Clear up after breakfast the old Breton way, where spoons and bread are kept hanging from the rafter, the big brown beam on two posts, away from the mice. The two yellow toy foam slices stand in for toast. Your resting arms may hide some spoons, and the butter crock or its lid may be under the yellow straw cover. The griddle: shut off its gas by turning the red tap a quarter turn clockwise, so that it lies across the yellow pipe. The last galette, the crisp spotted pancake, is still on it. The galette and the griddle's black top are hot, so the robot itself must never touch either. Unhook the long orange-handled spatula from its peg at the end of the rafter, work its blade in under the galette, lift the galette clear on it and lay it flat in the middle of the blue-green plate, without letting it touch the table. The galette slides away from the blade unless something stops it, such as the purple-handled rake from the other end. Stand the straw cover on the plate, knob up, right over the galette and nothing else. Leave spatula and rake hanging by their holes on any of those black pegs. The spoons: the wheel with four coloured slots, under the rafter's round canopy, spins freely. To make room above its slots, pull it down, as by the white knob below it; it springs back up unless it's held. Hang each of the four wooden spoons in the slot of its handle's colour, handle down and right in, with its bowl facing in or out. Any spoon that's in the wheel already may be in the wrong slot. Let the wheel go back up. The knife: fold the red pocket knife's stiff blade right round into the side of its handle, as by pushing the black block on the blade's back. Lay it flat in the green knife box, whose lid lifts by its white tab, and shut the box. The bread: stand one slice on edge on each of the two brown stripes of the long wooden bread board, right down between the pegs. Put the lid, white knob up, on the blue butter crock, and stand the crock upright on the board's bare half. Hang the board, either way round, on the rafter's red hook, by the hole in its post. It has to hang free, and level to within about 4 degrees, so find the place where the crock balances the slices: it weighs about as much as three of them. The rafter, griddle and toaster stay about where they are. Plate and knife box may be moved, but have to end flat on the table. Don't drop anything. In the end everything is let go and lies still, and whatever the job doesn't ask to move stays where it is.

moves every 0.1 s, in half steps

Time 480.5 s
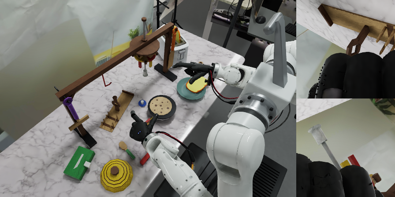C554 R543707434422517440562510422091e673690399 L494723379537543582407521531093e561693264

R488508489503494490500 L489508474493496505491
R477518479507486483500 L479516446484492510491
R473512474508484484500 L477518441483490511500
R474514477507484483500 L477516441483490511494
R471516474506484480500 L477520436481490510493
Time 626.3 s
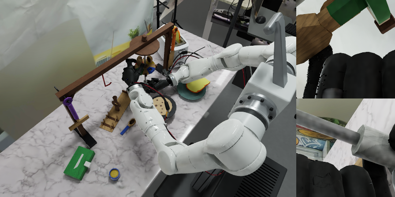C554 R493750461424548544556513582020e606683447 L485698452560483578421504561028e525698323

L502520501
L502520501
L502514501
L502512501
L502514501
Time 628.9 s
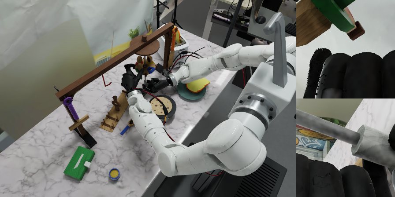C554 R493750461424548544556513582020e606683447 L483705447560484578422505562040e524699320

L465498432494500503500
L475500449
L487516455487500511500
L497530453476500519500
L497540449470500523500
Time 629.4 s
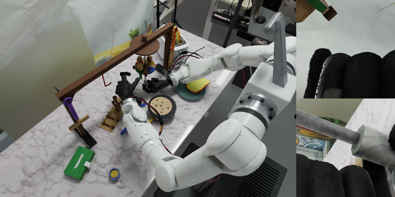C554 R493750461424548544556513582020e606683447 L478709434561500579421504561040e521698307

L503540454470500523500
L503540454470500523500
L506540454470502523500
L504542453469502525500
L504542453469500525500
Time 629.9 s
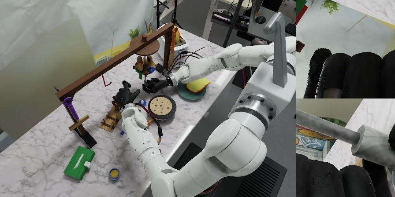C554 R493750461424548544556513582020e606683447 L478719423557535574420503560040e518695295

L504542453470500523500
L506542454468502522500
L506542454468500522500
L505540455470500523500
L506542454470502523500
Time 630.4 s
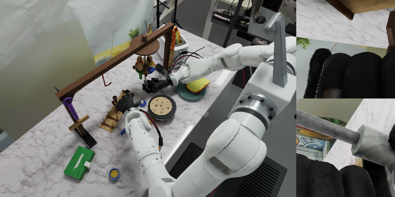C554 R493750461424548544556513582020e606683447 L479729411546565561419503559040e516690286

L504542453469502525500
L506542454469500525505
L508542455468500522505
L508542455468500522500
L503540454470500523500
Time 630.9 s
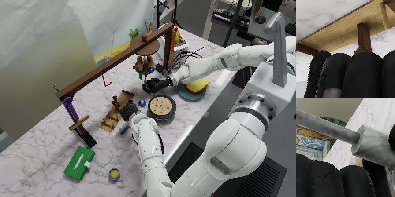C554 R493750461424548544556513582020e606683447 L479740399529587539419501558044e514686281

L503536459474502520500
L504532466477502517500
L503524472481500515500
L502514483489500508500
L500510487493500505500
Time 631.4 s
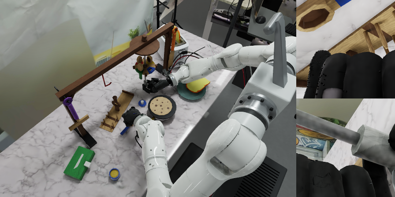C554 R493750461424548544556513582020e606683447 L480746393518595524419500559044e513685280

L497512485490500506500
L499514484489500508500
L498510486492500507500
L502510488493500505500
L500510487493498505500
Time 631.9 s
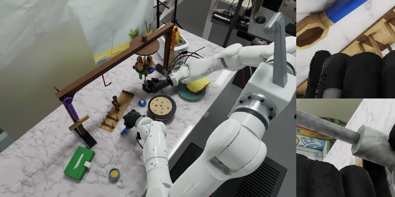C554 R493750461424548544556513582020e606683447 L480749389513598517419500559044e512684280

L500510487493498505500
L500506491494500503500
hold
hold
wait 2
L485494524
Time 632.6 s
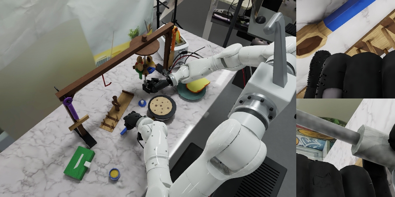C554 R493750461424548544556513582020e606683447 L479750389511599513419501559044e512685281

L471490546
L471488546
L480510530
L486526522
L493524514
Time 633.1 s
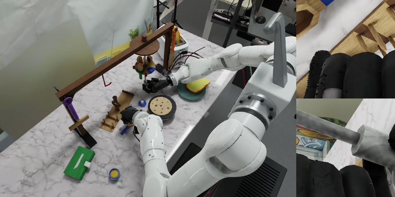C554 R493750461424548544556513582020e606683447 L475752397511599513419501559044e511688289

L495522504
L499522502
L503524499
L503522499
L501516498
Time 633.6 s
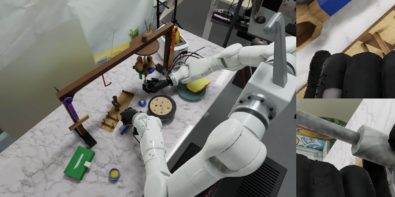C554 R493750461424548544556513582020e606683447 L474756398510599514419500559044e512689291

L501516498500500500492
L503518499500500500492
L504520497
L503512499
L503508499500500500484
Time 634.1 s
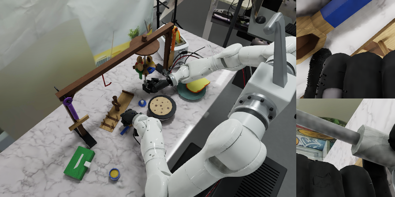C554 R493750461424548544556513582020e606683447 L474759398510599514419500559035e513690292

L503506499500500500483
L503504499500500500472
L503504499500500500476
L503504499501500498476
L501504498501500498476
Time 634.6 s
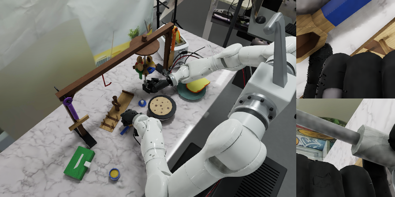C554 R493750461424548544556513582020e606683447 L474759398510599514419499559028e513690292

L501504498
L502504496
L502504496
L502504496
L502504496
L502504496
L501504498
L501504498
L501504498
L501504498
L501504498
L501474498
L503442499
L505424516512500495490
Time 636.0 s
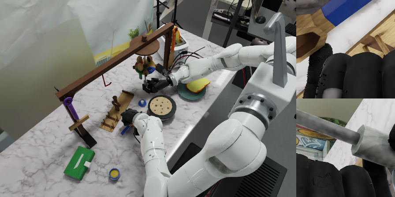C554 R493750461424548544556513582020e606683447 L476753397512598514419501559028e512688290

L508424529521498491490
L515436532526498484490
L519442537532498483490
L519446537533498481490
L520446535533498481490
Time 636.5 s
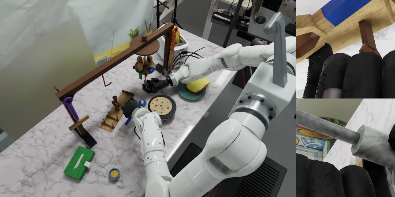C554 R493750461424548544556513582020e606683447 L480739406527589538418500557028e513689287

L521444538533496481490
L523444539533496481490
L523446539533498481490
L523446539533498479490
L523446539533498479490
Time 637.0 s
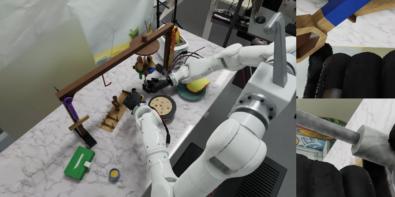C554 R493750461424548544556513582020e606683447 L486726415541568562417500555028e518692287

L521446538533498481490
L521446538533496481490
L521446538533496481490
L522448536533498479490
L520448535533498479490
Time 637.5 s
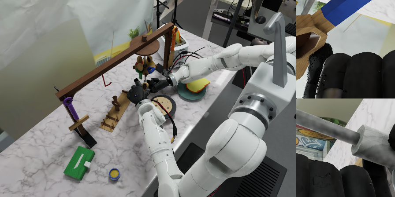C554 R493750461424548544556513582020e606683447 L493713425549538578415500553028e525698292

L520448535531496480490
L522448536531496480490
L524448537533496481490
L521450538533496479490
L521450538533498479490
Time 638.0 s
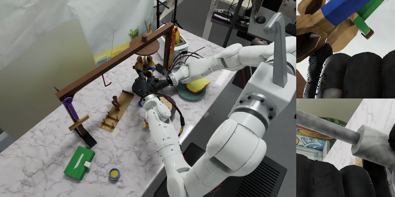C554 R493750461424548544556513582019e606683447 L499700434551505586414501551028e533703300

L520450535531498480490
L511460535527498483490
L504468536524498485490
L478488525513498493490
L459498514
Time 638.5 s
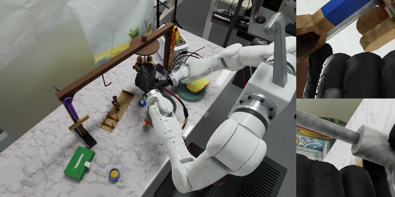C554 R493750461424548544556513582019e606683447 L499694442550483585414502551028e537705309

L443500506
L444494503
L444494507
L443496513
L446494521
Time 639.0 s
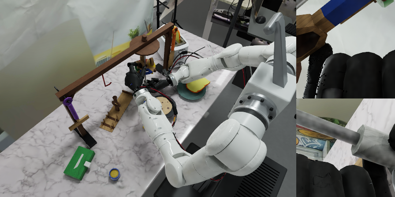C554 R493750461424548544556513582019e606683447 L486695444550483585414502551028e531703314

L450492526
L462492525
L471492521
L479494518
L482494518
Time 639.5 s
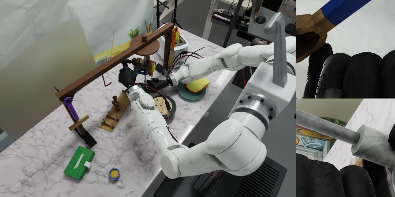C554 R493750461424548544556513582019e606683447 L479695449549483585414502550028e527700321

L484492518
L485492519
L479484498
L474476477
L491472452500500491490
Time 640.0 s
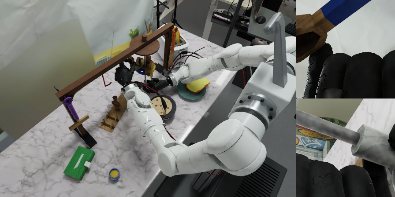C554 R493750461424548544556513582019e606683447 L475692448549482585414503550028e525699321

L519474442499504481490
L523484460499504488490
L527480465501504489490
L539480455499506481490
L546478447499506479490
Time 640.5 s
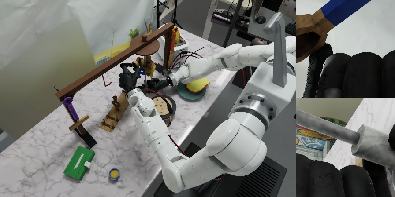C554 R493750461424548544556513582019e606683447 L482689436550476583418518554028e530702308

L546476447501506480490
L547476448499506479490
L544478451499504481490
L528482467500502491490
L522486475499502493490
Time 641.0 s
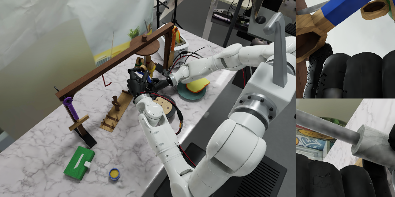C554 R493750461424548544556513582019e606683447 L492685426549469582424531557028e536704297

L520488474500504491490
L520488474500504491490
L516492479499502493490
L513490484500500496490
L509492487500500496490
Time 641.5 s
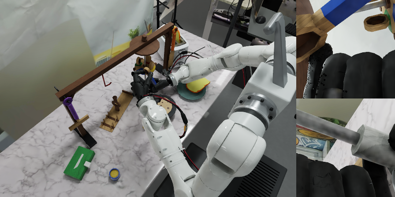C554 R493750461424548544556513582019e606683447 L497683421548466581428536559028e539704292

L508492489500500496490
L508492489500502496490
L508492489
L506494489499500497490
L503496495
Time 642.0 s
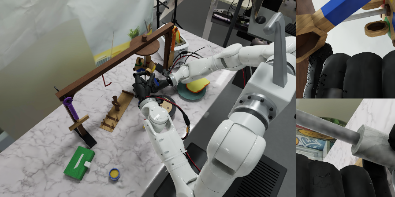C554 R493750461424548544556513582019e606683447 L499682418548464580430539559028e541704290

L499496497
L498496499
L498496499
L498496499
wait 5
L482508522506498497490
L463516544512494490490
L465518545510494489490
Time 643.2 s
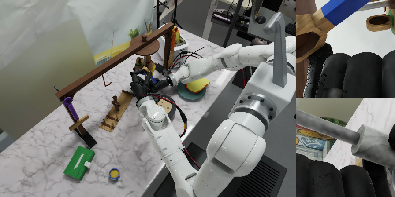C554 R493750461424548544556513582019e606683447 L495684423544459580430539559028e541705296

L466518548510496489490
L461518554513494489490
L467516546509494491490
L467516546509494491490
L464516547512494490490
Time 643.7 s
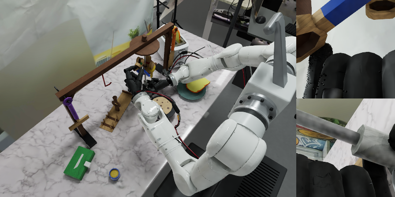C554 R493750461424548544556513582019e606683447 L485687434536448577430539559028e540706309

L467518546512496490490
L482512527505498494490
L486508522505498496490
L485506524505498496490
L483506525505498496490
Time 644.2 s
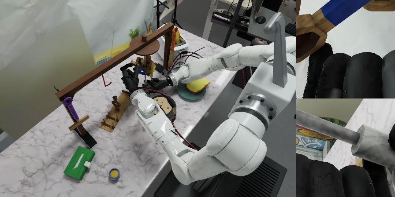C554 R493750461424548544556513582019e606683447 L480690441532442575430540560028e538705318

L485504519505498496490
L490504515
L491504513504498497490
L491502513
L491502513504498497490
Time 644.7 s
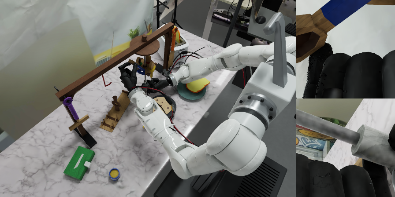C554 R493750461424548544556513582019e606683447 L478692444529439574430540560028e537704322

L491502513504498497490
L495502509
L498498504
hold
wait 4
L499506502
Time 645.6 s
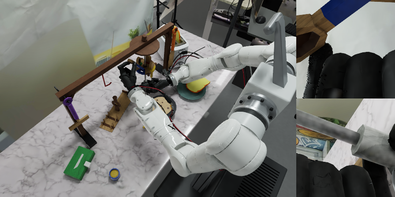C554 R493750461424548544556513582019e606683447 L477692446528438573430539560028e537703324

L497512501
L498514499
L496512500
L494512499
L494508499
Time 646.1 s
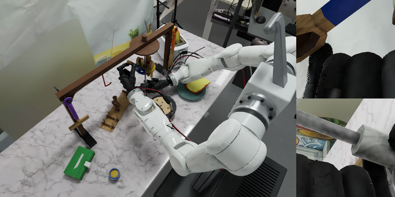C554 R493750461424548544556513582019e606683447 L475695446528438573430539560028e536703325

L493506501500502500490
L488504501500504500490
L488506501
L497500501497500510490
L505498503493500519490
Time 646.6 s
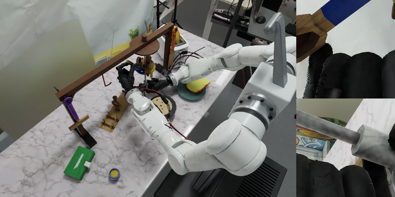C554 R493750461424548544556513582019e606683447 L475694446532440573430537561028e534702326

L509496505491500522490
L510498503492498520490
L512498504491498518490
L512498502492498516490
L512498502493498517490
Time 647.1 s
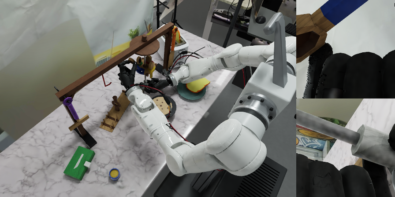C554 R493750461424548544556513582019e606683447 L477692448540451578423529557028e532702324

L512498502493498519490
L512498502491498518490
L512498504491498518490
L512500504493500519490
L512502504494502520490
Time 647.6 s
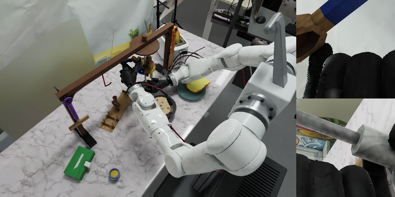C554 R493750461424548544556513582019e606683447 L480691449546463581419519555028e531701322

L512502504494502520490
L512502504493502517490
L512502504493502517490
L512502504493502519490
L513502505493502521490
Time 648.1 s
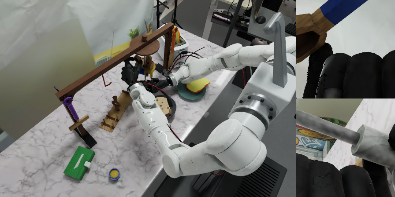C554 R493750461424548544556513582019e606683447 L484691450552475581417509556028e528701322

L512502504495502518490
L508508502495504513490
L505514503496506512490
L503516504495506509490
L501518503495504504490
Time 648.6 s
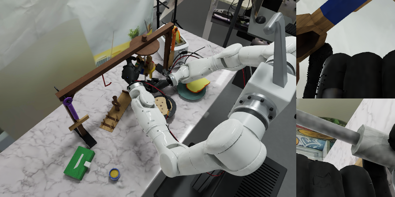C554 R493750461424548544556513582019e606683447 L485692451557482580419502559028e526699322

L500518500
L501522498
L501522498
L502522501
L502522501
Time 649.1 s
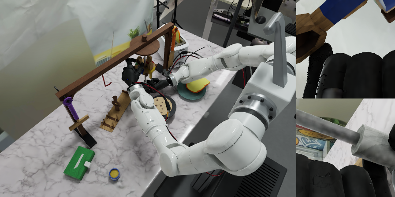C554 R493750461424548544556513582019e606683447 L485696451558483580419502559028e526699322

L502516501
L503514499
L503516499
L502520501
L502522501
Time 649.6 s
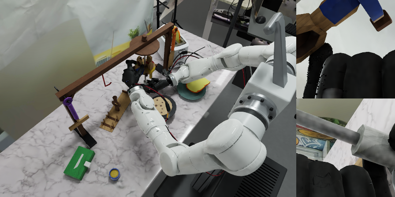C554 R493750461424548544556513582019e606683447 L485699451558483580419502559028e526699322

L502520501
L502518501
L502516501
L502516501
L502516501
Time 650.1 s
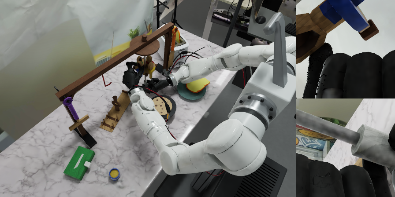C554 R493750461424548544556513582019e606683447 L485703451558483580419502559028e527699323

L503518499
L503520499
L502520501
L502520501
L502514501
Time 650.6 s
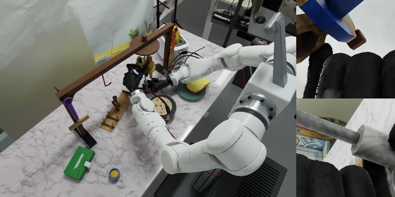C554 R493750461424548544556513582019e606683447 L486706451558483580419502559028e527699324

L502510501
L502506501
hold
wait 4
L503500499500500500516
L500500500500500500516
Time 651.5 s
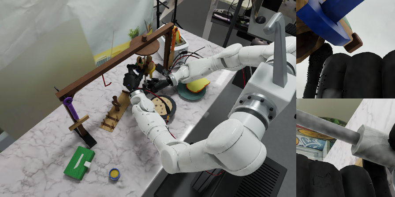C554 R493750461424548544556513582019e606683447 L486707451558483580419502559031e527699324

L500500500500500500514
hold
hold
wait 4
L489496478500500500505
L478492455500500500505
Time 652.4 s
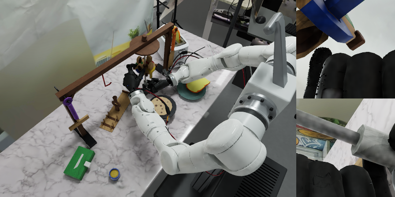C554 R493750461424548544556513582019e606683447 L485706449558483579420501559039e527700322

L468496436
L468500431496498498500
L472500440
L477512441489494499500
L481524436483492498500
